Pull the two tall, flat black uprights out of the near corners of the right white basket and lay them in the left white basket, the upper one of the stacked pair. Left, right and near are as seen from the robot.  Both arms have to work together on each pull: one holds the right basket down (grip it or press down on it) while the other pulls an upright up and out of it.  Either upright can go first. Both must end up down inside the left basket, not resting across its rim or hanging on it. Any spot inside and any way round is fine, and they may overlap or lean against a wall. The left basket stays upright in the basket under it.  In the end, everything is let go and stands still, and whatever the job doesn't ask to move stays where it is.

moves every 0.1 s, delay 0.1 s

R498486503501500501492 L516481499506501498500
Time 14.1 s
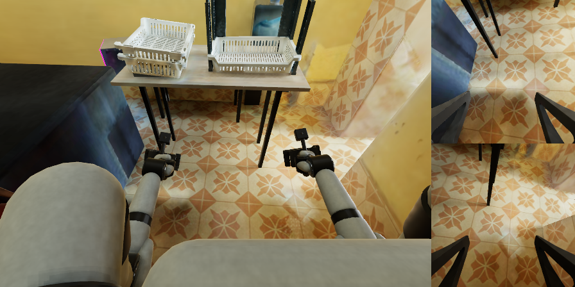C546 R585655385513564576598478501089e574604266 L443658383487566574597523496089e453605265

R494475505501500502492 L532464497513502497500
R494466507502500503488 L541457496515503496500
R497466507502500502492 L543463493514503495500
R497466507502500502488 L541461494514503495500e523511479
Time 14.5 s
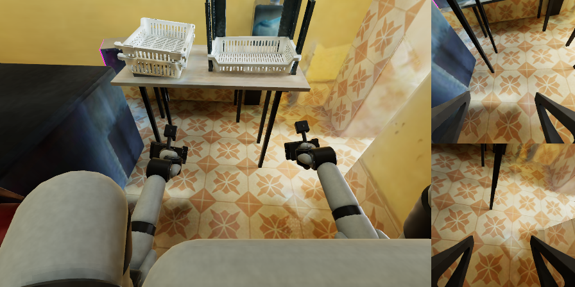C546 R583645387511563577598481501075e574604267 L455642383492551585598520497089e455608259

R496467507502500502492 L542458495515503495500e527511482
R496466507502500503488e495499507 L545459496515504494500
R495466507502500503492e494499508 L543459496515503494500
R494465508503500502488 L538457496515502495500
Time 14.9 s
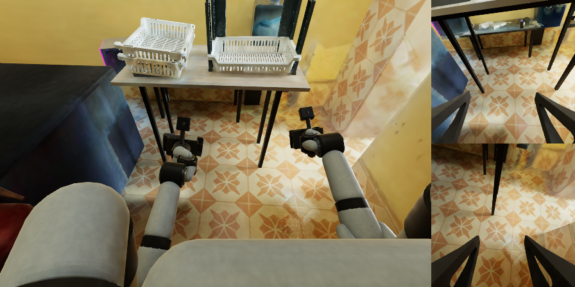C546 R582631389509561579599484500059e574603269 L472623382500532595599514495089e463611252

R492466509502499503492 L539456496515502495500e527504492
R494466508502500503488 L538455497515502496500e531504494
R493464509503500503492 L541456497515503494500
R493465508502500503488 L541454497515504495500
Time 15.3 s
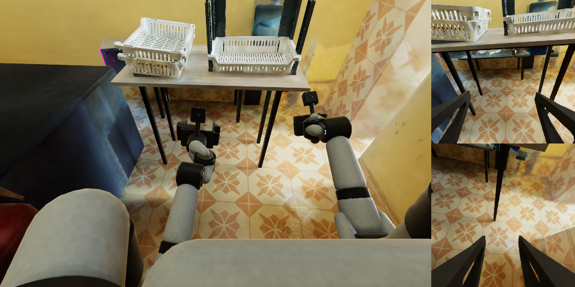C546 R580617392508558581599487500043e574601273 L488604380505510599599509494089e471612250

R494465508502500503492 L538454497515502495500
R496478505502500502488e497496509 L522473499509501497500e516499502
R495478505502499502492 L523470500510501497500e516499505
R495474505501500503500 L532464498512502497500
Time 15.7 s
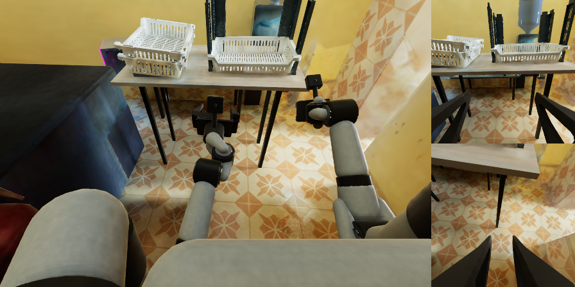C546 R578605395506556583599490500026e573598278 L500588379508491599600505492089e475612251

R496481504501500502492e496495509 L527475498508502497500e502498510
R494473507503499502492 L523471500510501497500
R494472506501499503500 L531462499513502497500
R494468506501500503493 L543454497515504496500
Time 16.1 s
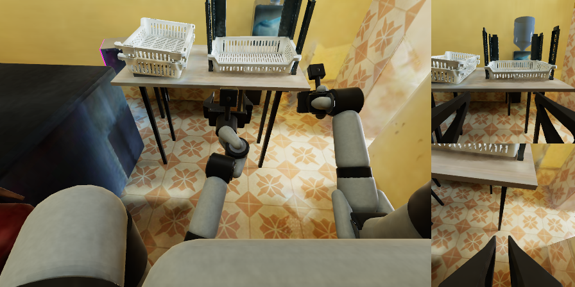C546 R577597397504555584600492500016e572596281 L511576377510476597599502490089e478611255

R492461509503500503493 L539450499516502495500
R492463508503499503488 L539451498516502495500
R493465508502499503491 L540451497516503496500
R496479505 L524469499510502498500e517492514
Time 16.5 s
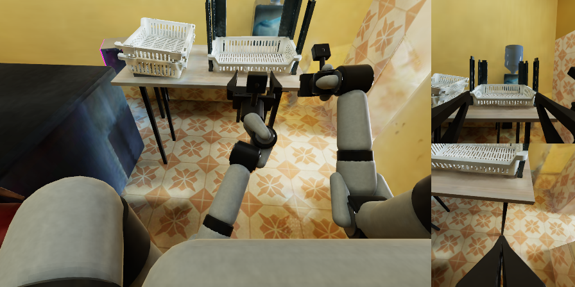C546 R575582400502552585600496500000e570591287 L527558376512455588599498486089e484608263

R496493502 L509488500503500499500e511497503
R498503499 L503501500
R499507499 L502503501
R499506499 L503503501
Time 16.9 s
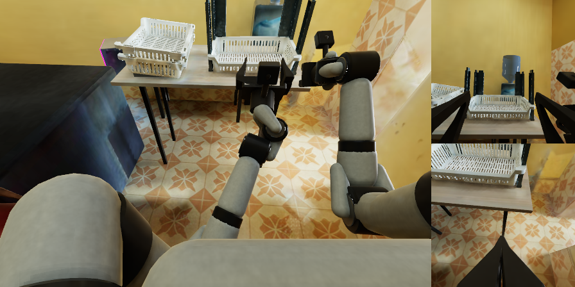C546 R574576401502550587600496500000e570589290 L530551376511449585599497485089e487606266

R499506499 L503502500
R499506499 L503502500
R499506499 L502502500
R499506499 L502502500
R499505499 L503502500
R499503500 L503502501
L502502500
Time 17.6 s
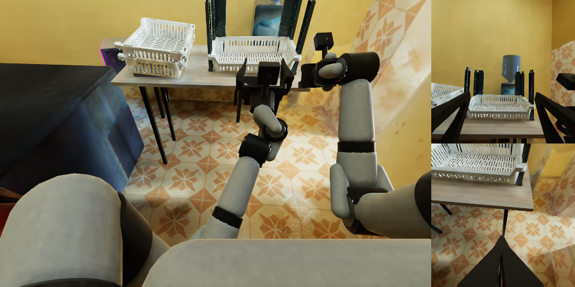C546 R574577401502551586600496500000e570589290 L531551376511449585599497485089e487606266

L502502500
L502502500
L503502501
L503502501 B505502501
L502502500 B509504501
L502501500 B514505501
L502501500 B517506502
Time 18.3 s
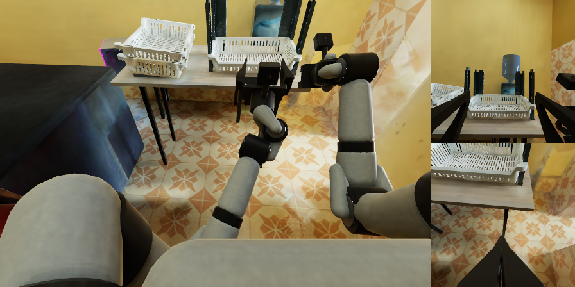C546 R573577402501551586600497500000e570589291 L530552376511449586599497485089e487606267

L502501500 B518507502
L502501500 B518507502
L502501500 B518507501
B518507501
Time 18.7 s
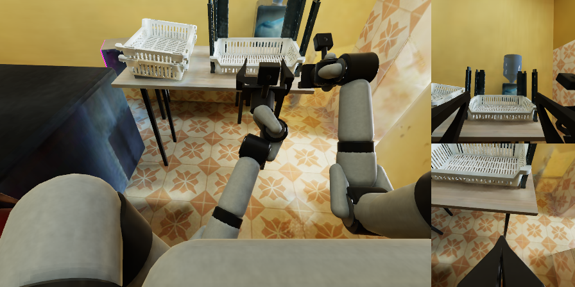C546 R578579404501551586600497500000e574591293 L535554379511449586599497486089e492608269

B518507501
B518507501
B518507502
B518506502
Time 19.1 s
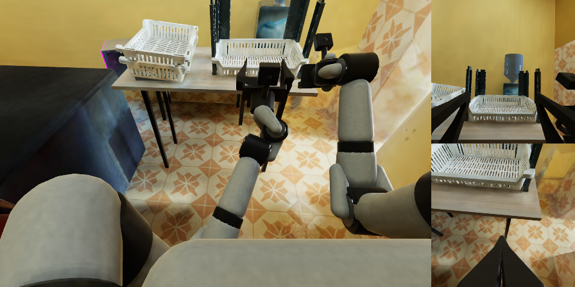C546 R574577402501551586600497501000e572589290 L532552376511450586599497486089e489605266

B518506501
B518506501
B518507501
B518507501
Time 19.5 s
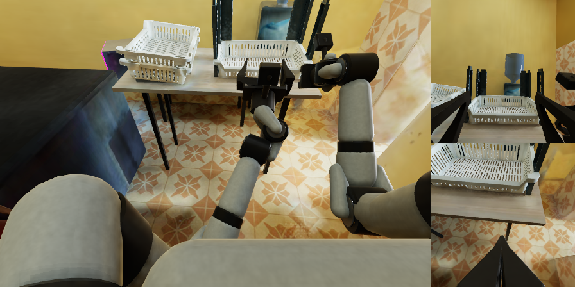C545 R574575404501551586600497501000e571587293 L532550378511450586599497486089e489603268

B518507502
B518507502
B518507502
B518507501
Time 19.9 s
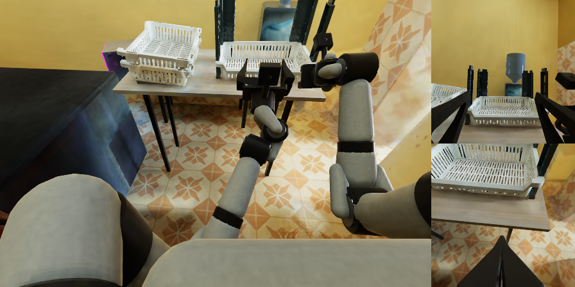C546 R574580404501551586600497500000e570591293 L532554379511450586599497485089e488608269

B518507501
B518507501
B518507501
B518507502
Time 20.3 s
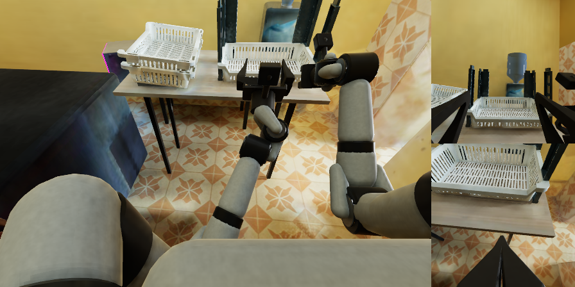C546 R574579405501551586600497501000e571591293 L532554379511450586599497486089e489608269

B518507502
B518507501
B518506501
B518506501
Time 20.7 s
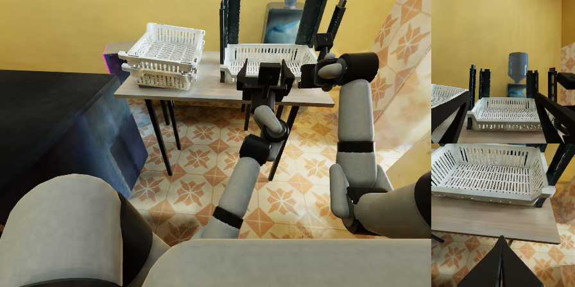C546 R575578399502551586600497500000e570589288 L532552374512450586599497485089e488606265

B517506502
B517507502
B517507501
B518507501
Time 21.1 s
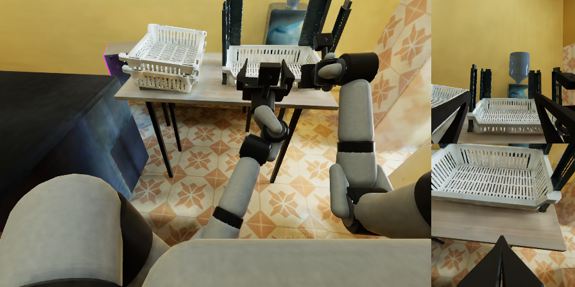C545 R574576405501551586600497501000e571588294 L532551379511450586599497486089e489604269

B518507502
B518507502
B518507502
B518507501
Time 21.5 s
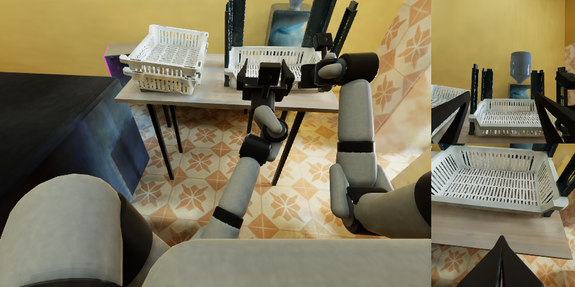C546 R574576401500551586600497502000e572587290 L532550376510450586599497487089e490604265

B518507501
B518507501
B518507501
B518507502
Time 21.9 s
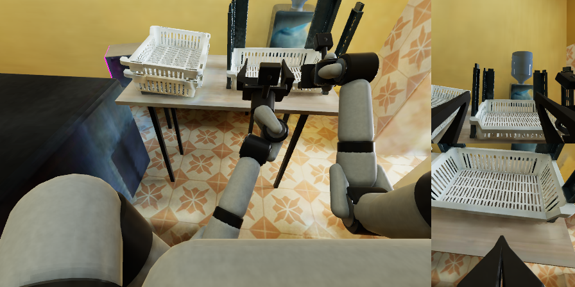C545 R573576402501551586600497501000e570588291 L531551377511450586599497486089e488605267

B518507502
B518506501
B518506501
B518506501
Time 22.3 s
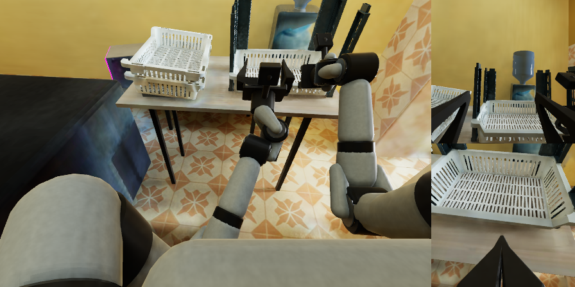C546 R574578402501551586600497501000e571589291 L532552376511450586599497486089e489606266

B518507502
B518507502
B518507502
B518507501
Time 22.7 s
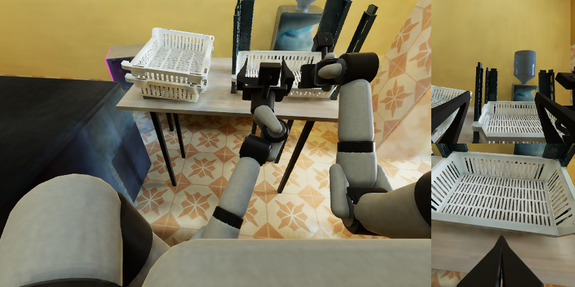C546 R576578403501551586600497501000e573589292 L533552378511450586599497486089e491606267

B518507501
B518507501
B518507501
B518507502
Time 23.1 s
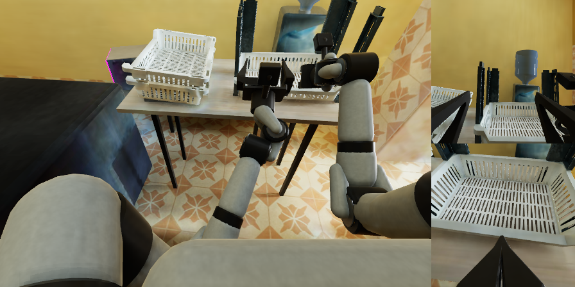C546 R574577403500551586600497502000e572589292 L532552377510450586599497487089e490605267

B518507502
B518507501
B518507501
B518506501
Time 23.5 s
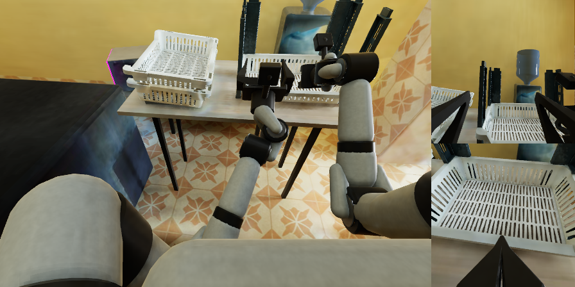C545 R574576403501551586600497501000e571587292 L531551377511450586599497486089e489604267

B518506502
B518506502
B518507501
B518507501
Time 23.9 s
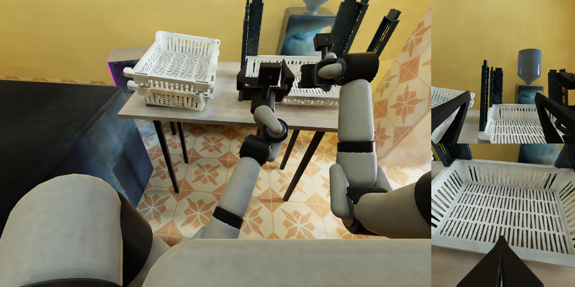C546 R571579400501551586600497501000e567590289 L528553375511450586599497485089e485607265

B518507502
B518507502
B518507501
B518507501
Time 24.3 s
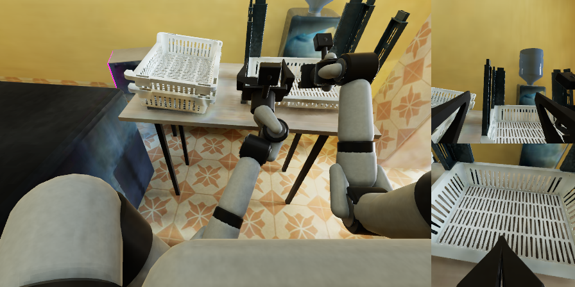C545 R573575400501551586600497501000e570587289 L530550375511450586599497486089e488604265

B518507501
B518507501
B518507502
B518507502
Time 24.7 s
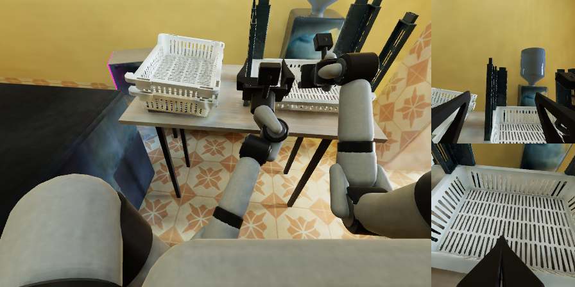C545 R575578404501551586600497501000e572589293 L533552378511450586599497486089e490606268

B518507502
B518506501
B518506501
B518506501
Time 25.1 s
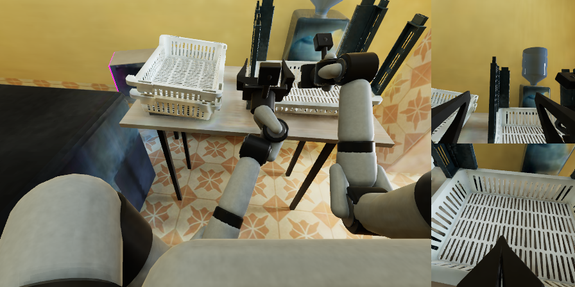C545 R574579405501551586600497500000e571591294 L532554380511450586599497485089e488607270

B518507501
B518507502
B518507502
B518507501
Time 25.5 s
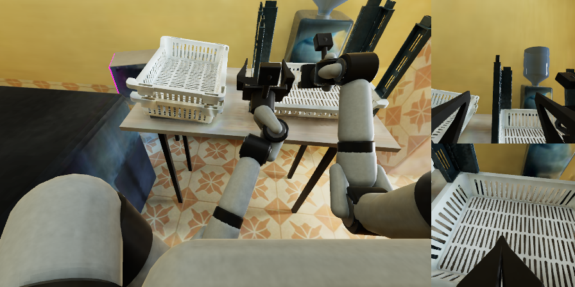C545 R571572400501551586600497501000e568584289 L529547374511450586599497486089e486601265

B518507501
B518507501
B518507502
B513505501
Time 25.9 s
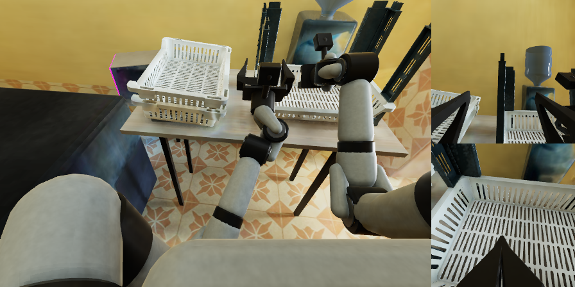C546 R574577400501551586600497501000e571589289 L531552375511450586599497486089e489606264

B508503501
hold
hold
hold
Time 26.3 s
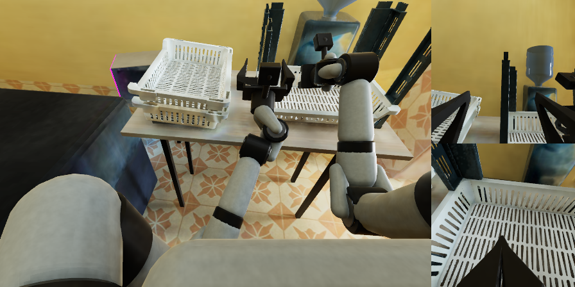C546 R576577401501551586600497501000e573588290 L533551375511450586599497486089e491605266

hold
R502515504494500500500 L502500510500500500488
R503530508488501500500 L505501520500500500488
R503531508488501500500 L503499522500500500494e522492508
R502525509489500500500 L502495519501500500492e525492505
R501528511487499499500 L501498519501499499491
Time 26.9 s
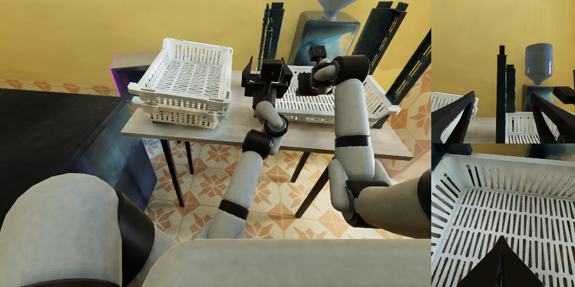C545 R575584402501564577600498500000e570580291 L533547380512449585599498485075e493598267

R501527509488499499500 L500503518499499500495
R501523508491500499500 L500500514e517492504
R502524509492500499500 L500495512e519492503
R499521507496499499500 L497499512
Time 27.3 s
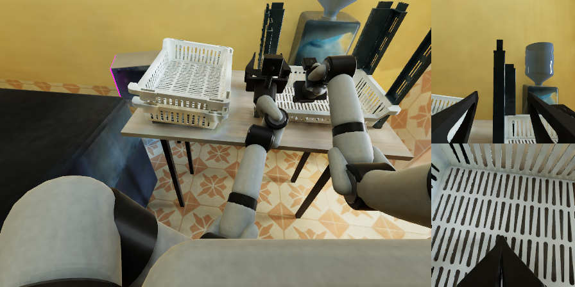C545 R576597405501576565600499500000e570574296 L535546386512450585599499485068e499595269

R499514505 L498503512
R499508502 L498502508500499500460
R499507500 L498496503501499500460
R499507499 L497496501501499500460
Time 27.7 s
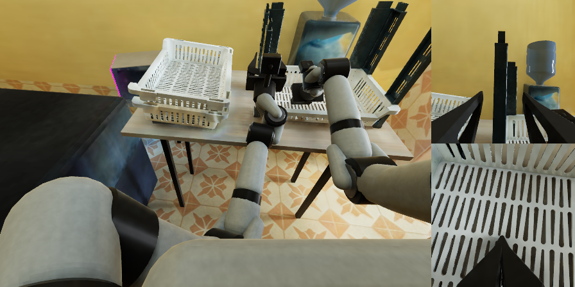C545 R576599407501576565600498501000e570571297 L535548389512450586599498485044e502593271

R499507499 L497499501501499500467
R498507498 L498499501500499500482
R498507498 L499499501500500500487
R498506498 L498500501500499500487
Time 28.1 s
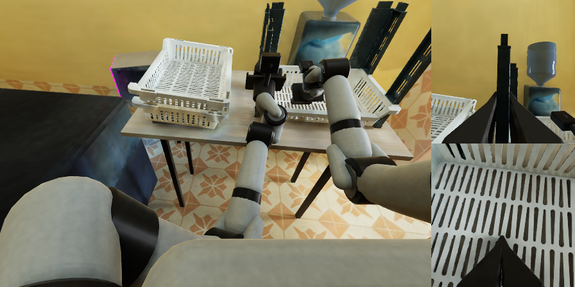C545 R576599407501576565600498501000e570571297 L534547389511450586599498486014e502593271

R498507498 L498499501500499500487
R498508499 L498496500
R498509499 L498493500501500500490
R498510498 L498489499502500500490
R498511498 L498486498
R498511498e504500499 L498482498503499499490e505497501
R498511498e504500499 L498478497505499499490e505497502
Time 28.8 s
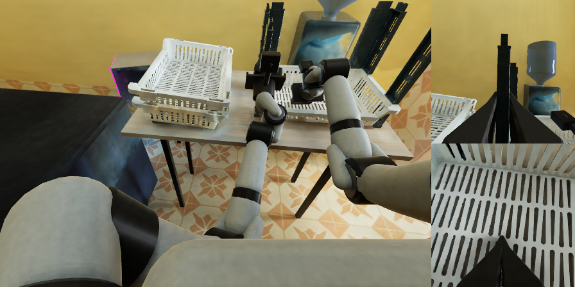C545 R576599407501576565600498501000e570571297 L534547390512451586599498486014e502593271

R498511497 L498471496505500499490
R499511496 L498465496504500499490
R499510496 L498454497503500499490
R499508496 L499459501
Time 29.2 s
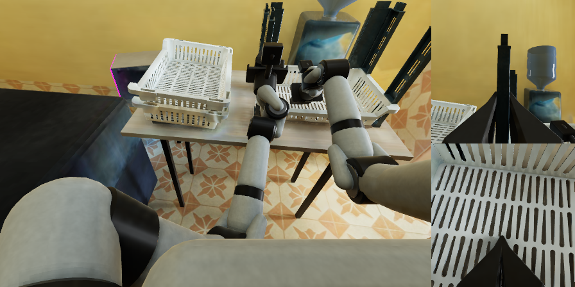C545 R575599408501575566600498501000e570571297 L534539389511448585599498486014e503592272

R499507496 L498467502499500500490
R499507496 L498470502
R499506496 L498472501499500500490
R499506496 L499482500e495496509
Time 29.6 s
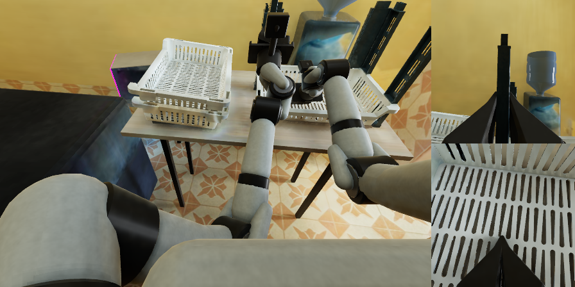C545 R575599408501575566600498501000e570571297 L534527390511450586599498486014e505588275

R499492494 L499483499e493497510
R498478493 L497483500
R499481497 L496489500
R501489501 L496495500
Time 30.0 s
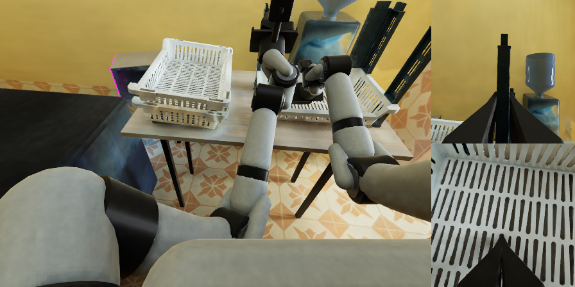C545 R574597405500578563600499502000e571571297 L535521390513450586599499485014e504587278

R502497500 L496497500
R502499500 L497498500
R502498500 L497497500
R502498500 L497497500
R502499500 L496498500
R502499499 L496497500
R502500499 L496497500
R502499500 L497497500
R502498500 L497498500
R502499500 L497498500
R502499500 L497498500
R503490497505501499500 L483499506496497501490
R503482494510501499500 L469501512492496503490
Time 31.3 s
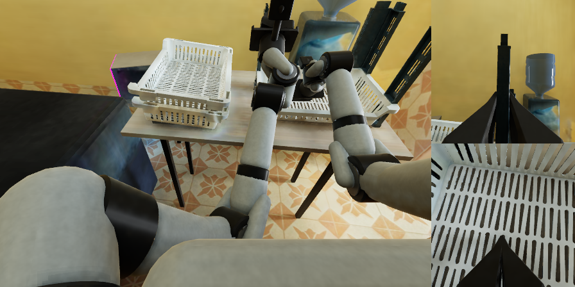C545 R574594406500576565600498502000e571571297 L534521390512451586599499485014e504586278

R504480492512501499500 L462502514492496505490
R506494493506501499500 L477502509495497504490e488501507
R510495492507501498514 L479503509494497504490e485501509
R513488491511500497506 L472505512492497505490
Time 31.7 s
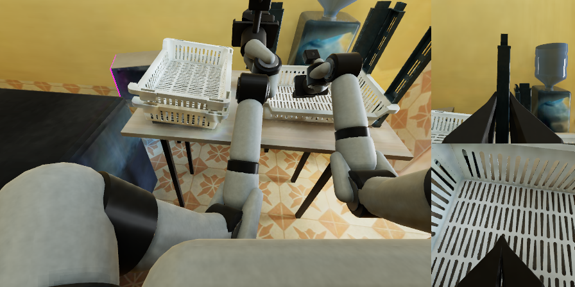C545 R574587403500567574600497502001e572577293 L523522395511461591599502490014e502586280

R516488489512499496500 L462503515491496505490
R512496492506500498500 L479501508495498503490
R510495492507500498505 L478500508495497504490
R510489491510498497505 L471504512492497505490e482496513
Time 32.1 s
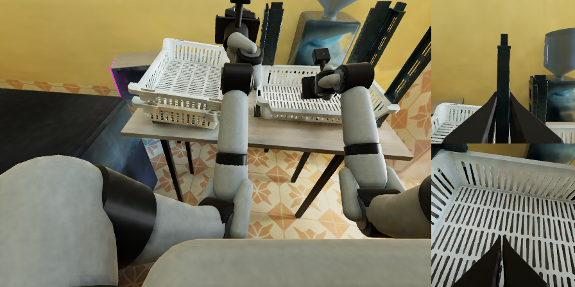C545 R578583400502557582600493502002e576583286 L512523399509471595600506493014e499585283

R514488488512498497505 L462503514491496505490e478495516
R512495491507500498500 L479499507496498504490
R509495492507499498505 L481498507496498504490
R509489491510498497500 L472503512492498505490
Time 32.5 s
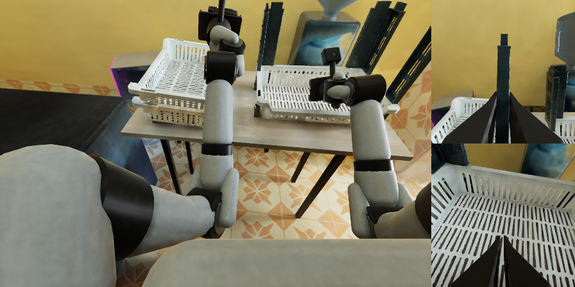C545 R582579397502546589599490503005e579588279 L502525404506481598599512496014e493583288

R514487488512499496500 L462503515490496505490
R509495491507499498500 L477499508495497504490
R507495491506498498500 L481498508495498504490e486492510
R509488490510498497500 L473505512492498505490
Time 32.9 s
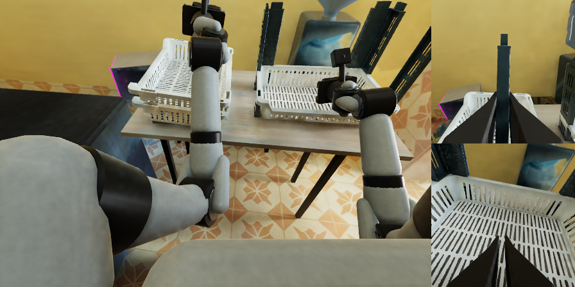C545 R585575393502534594599486503007e582591272 L491525408503492600599516498014e489580292

R513486488512499496500 L462505515491496506490
R507495492507499498500 L478502509494498504490
R508493491508498498505 L479503508493497504490
R511485488513497496505 L472509511490496506490
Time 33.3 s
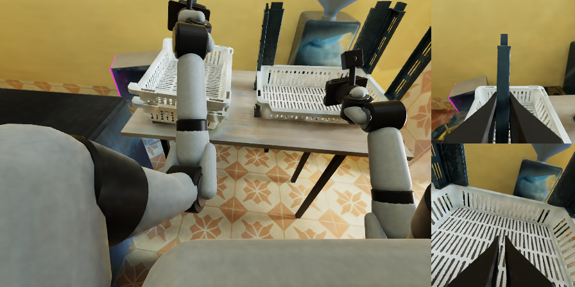C545 R589571390501521598598483503008e583594265 L481527412500503600598522499014e483576297

R513488487511499496500 L468509510490495506490
R511490486511498496500 L472514507489495507490
R512482485515497496500e505505477 L474521505486495508490
R518484481516498496505e504505476 L475530502484494509490
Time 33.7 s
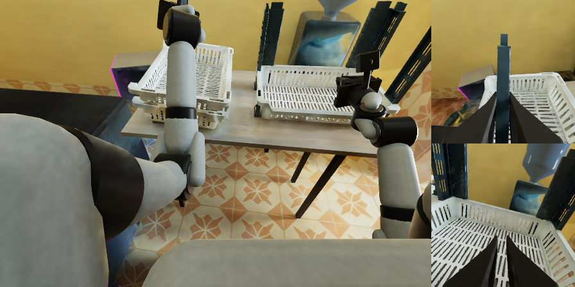C545 R594564385498503600597477502012e584597258 L471533416494518598595530500014e478571300

R517489481514499497505 L478532500485493509490
R511497488507500499500 L489519499491496506490
R512498488507500500511 L492519499491497505490
R517492482512499501511 L487527499487495507490
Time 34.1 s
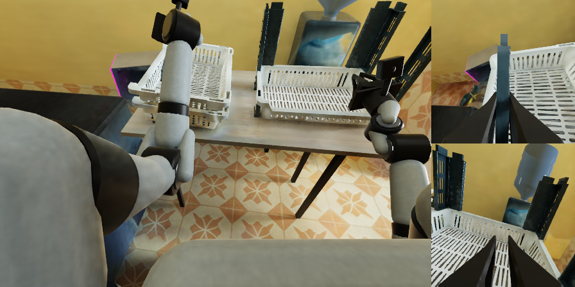C545 R599558378497485599596474499018e584599251 L465544416484535593592539501014e472569301

R516497486508501501506 L489520499490496506490
R515501487506501502513 L488520498490496506490
R519495482510500502512 L487525498487495508490
R516498486507501501507 L489519499491497505490
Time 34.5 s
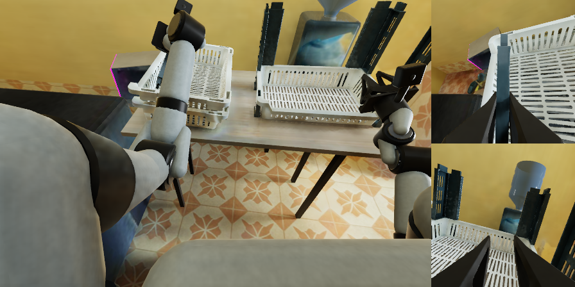C545 R606555372497472596597476496034e581600248 L461554416476547585588547499014e470566303

R515502486506501502512 L488520498491496505490
R518496482509501503512 L486526498487495507490
R517499486506502502506 L490520498490496506490
R515501489505501502510 L489516498491496505490
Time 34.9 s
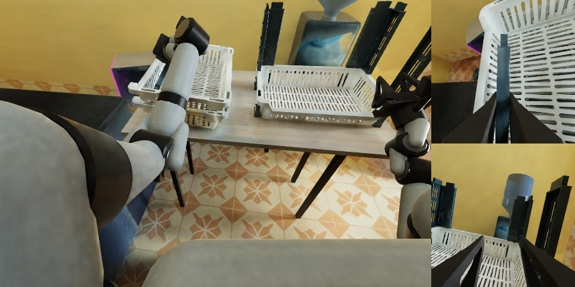C545 R613554366500462592597479492049e579602245 L457565416468558575585553495014e469561305

R517497487508500503509 L489520499489495507490
R522497485508502504512 L492521498490496506490
R520498486508501504508 L498515499493497504490
R518497491507501504506 L499509499496498502534
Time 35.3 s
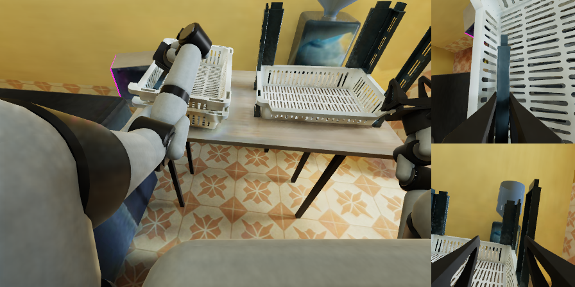C545 R620553361502453588598485489062e577603245 L454572415459564565581559492014e470556306

R519499495506501504500 L500505499498499500534
R515496498506501503500 L501488497505504499532
R515494499505501503500 L505474495510508499513
R513495500504500504500 L503469492511509500510
